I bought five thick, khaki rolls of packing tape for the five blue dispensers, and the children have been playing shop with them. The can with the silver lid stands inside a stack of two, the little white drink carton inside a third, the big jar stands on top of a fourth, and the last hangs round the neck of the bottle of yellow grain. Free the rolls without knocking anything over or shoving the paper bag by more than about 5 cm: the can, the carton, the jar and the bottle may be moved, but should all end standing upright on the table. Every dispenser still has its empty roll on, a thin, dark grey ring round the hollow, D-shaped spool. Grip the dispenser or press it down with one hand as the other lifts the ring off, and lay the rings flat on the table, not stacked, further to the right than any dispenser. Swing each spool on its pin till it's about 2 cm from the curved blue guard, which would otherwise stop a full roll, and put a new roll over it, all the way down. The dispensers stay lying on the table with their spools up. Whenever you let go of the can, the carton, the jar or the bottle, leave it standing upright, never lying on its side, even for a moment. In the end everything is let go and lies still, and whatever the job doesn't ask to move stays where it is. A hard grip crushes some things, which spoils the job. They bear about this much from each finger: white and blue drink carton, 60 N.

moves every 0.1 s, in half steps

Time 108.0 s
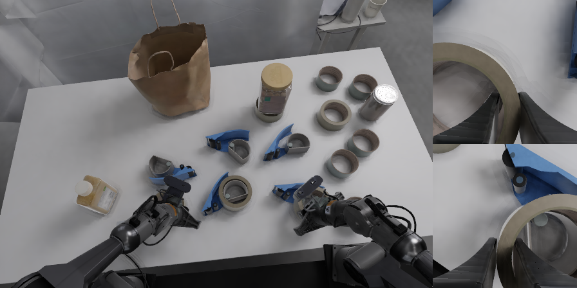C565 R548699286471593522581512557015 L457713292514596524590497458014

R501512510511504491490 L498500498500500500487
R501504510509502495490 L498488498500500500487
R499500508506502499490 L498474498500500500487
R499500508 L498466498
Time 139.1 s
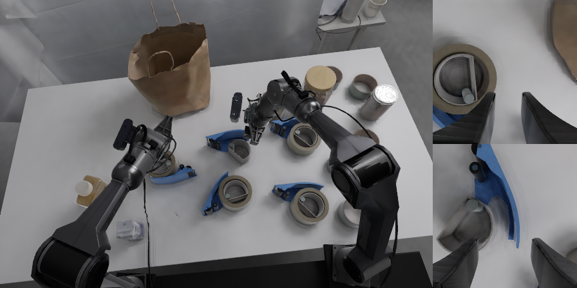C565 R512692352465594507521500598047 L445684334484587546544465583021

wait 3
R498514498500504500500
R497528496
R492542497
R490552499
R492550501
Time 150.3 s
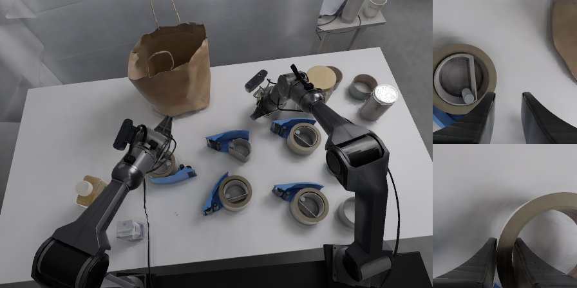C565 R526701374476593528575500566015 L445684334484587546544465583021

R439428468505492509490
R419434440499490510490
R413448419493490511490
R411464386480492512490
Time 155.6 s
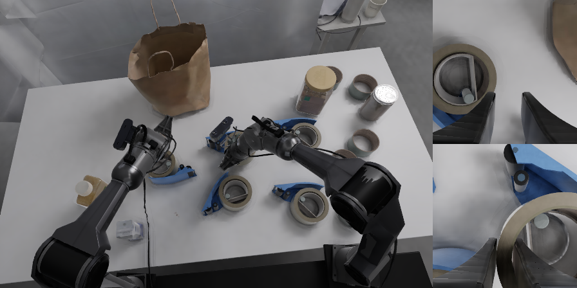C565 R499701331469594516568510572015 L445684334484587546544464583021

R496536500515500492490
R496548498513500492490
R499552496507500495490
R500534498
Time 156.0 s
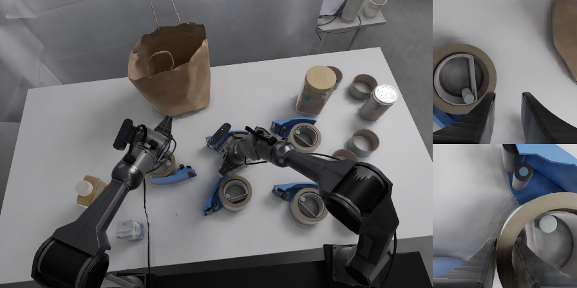C565 R499708331473594522569503572015 L445684334484587546544464583021

R500516498
R498504498
hold
R500502496500498498514
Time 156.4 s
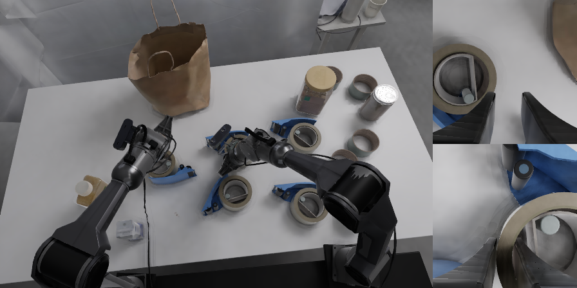C565 R499709331473594522569503572015 L445684334484587546544464583021

R500502496500498498507
R500502496500498500505
hold
hold
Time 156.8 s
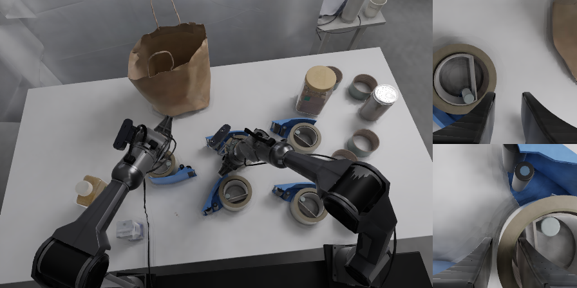C565 R499709332473594523569502573022 L445684334484587546544464583021

R502502496
hold
R502480496
R505460495
R511436489
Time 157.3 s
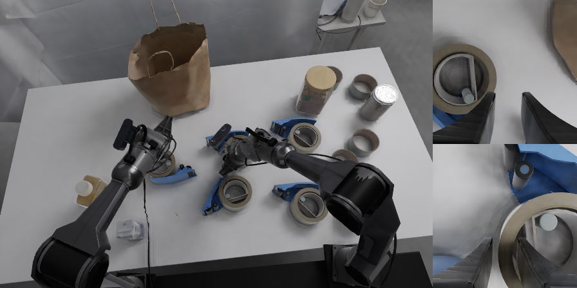C565 R499706331473594522568503573022 L445684334484587546544464583021

R516420488
R515418506502506500500
R515424522506510503500
R519424545509518505500
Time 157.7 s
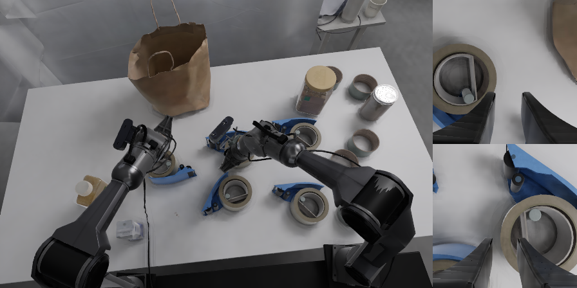C565 R501694331472593524570503572022 L445684334484587546544464583021

R525420561513524508500
R523430557513522508500
R519444545511516505500
R513468526506510503500
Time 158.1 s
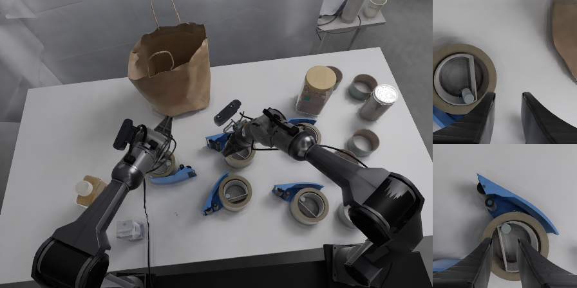C565 R503684338470590533576501565022 L445684334484587546544464583021

R508482515502506500500
R507490509
R507492509
R507494509
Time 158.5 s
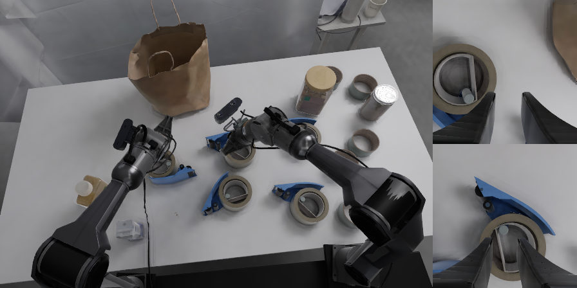C565 R503683339471590533577501564022 L445684334484587546544464583021

R507494509
R505494507
R503498504
hold
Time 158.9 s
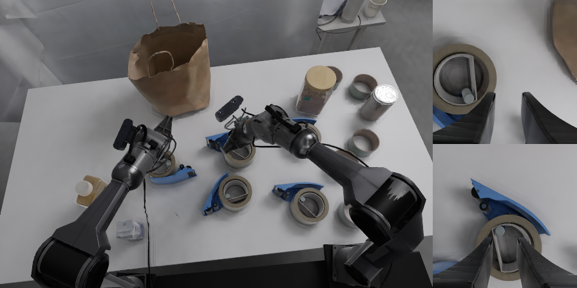C565 R504682339471589534578501563022 L445684334484587546544464583021

hold
hold
hold
hold
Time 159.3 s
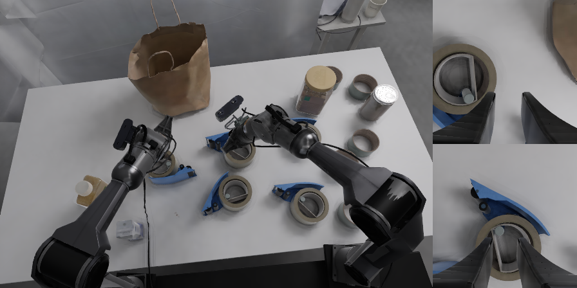C565 R504682340471589534578501563022 L445684334484587546544464583021

hold
hold
hold
hold
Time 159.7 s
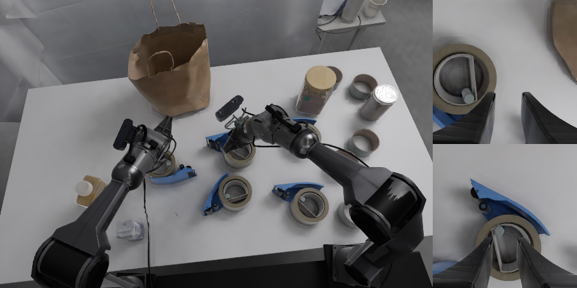C565 R504682340471589534578501563022 L445684334484587546544464583021

hold
hold
hold
hold
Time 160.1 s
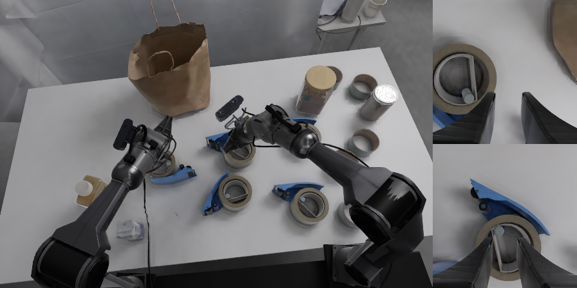C565 R504682340471589534578501563022 L445684334484587546544464583021

done
